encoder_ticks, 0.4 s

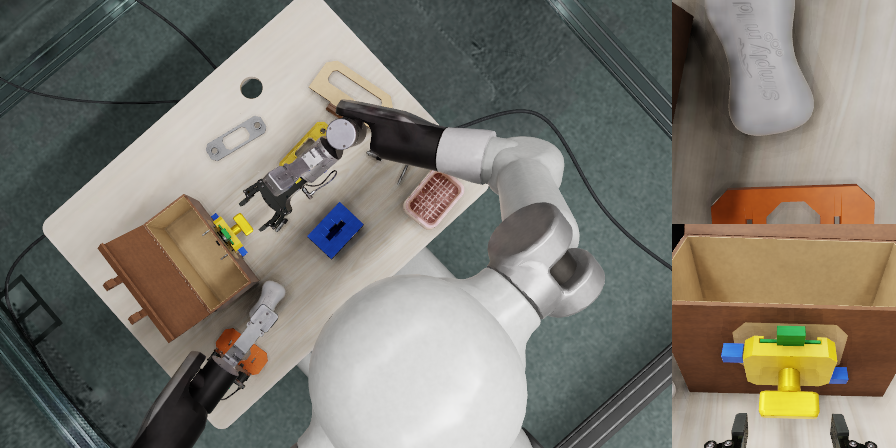R joints 23 27 -50 -68 18 -10 48, 370 27 89, 7 92 -40, 100 -7 2, 58. L joints -62 64 123 -115 -36 47 -5, 176 280 21, 0 0 -100, -98 -19 0, 28. Camera 182 -22 1421, 5 -4 -100, -67 -74 0
2304,2360,1476,1274,2247,1936,2594,58,1346,2782,3451,744,1644,2587,1995,28

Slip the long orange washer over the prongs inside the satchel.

2304,2360,1476,1274,2247,1936,2594,59,1352,2772,3448,756,1640,2580,1993,0
